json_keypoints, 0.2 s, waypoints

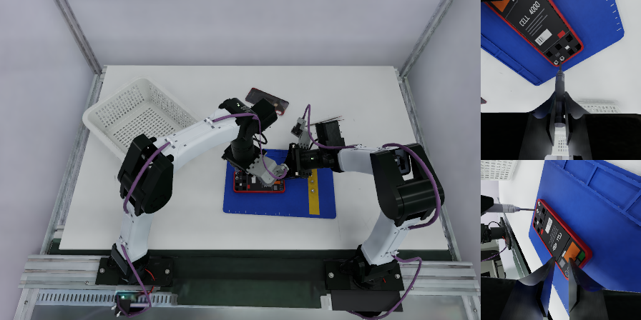R 287 -92 35, 16 80 -58, 33 -59 -74, 23. L 289 38 103, -7 -9 -99, -79 62 -1, 14. Camera -157 15 946, 48 1 -88, 2 -100 -1
{"right": {"points": [268.3, -187.9, 104.5, 279.9, -78.9, 51.2, 293.8, -104.2, 19.7]}, "left": {"points": [296.6, 49.6, 222.2, 275.5, 48.8, 102.8, 302.1, 27.8, 103.1]}}

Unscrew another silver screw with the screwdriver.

{"right": {"points": [267.8, -188.0, 94.5, 278.9, -79.9, 39.2, 291.8, -105.9, 7.6]}, "left": {"points": [296.7, 48.3, 204.3, 278.9, 46.4, 85.2, 294.6, 34.1, 84.7]}}
